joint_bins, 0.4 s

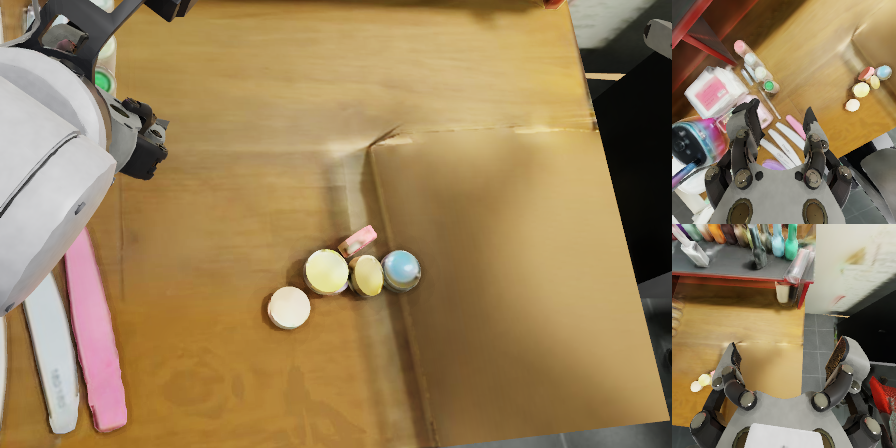R joints -69 -35 82 -134 -43 32 71, 459 -266 253, 80 10 -59, 13 -99 2, 121. L joints 64 -37 -70 -135 38 12 -79, 391 192 196, 53 -25 -81, -56 -82 -11, 56. Camera 137 204 704, 30 -29 -91, -8 -96 28

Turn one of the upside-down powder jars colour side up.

126 136 129 129 138 130 121 255 88 112 187 133 142 142 111 118
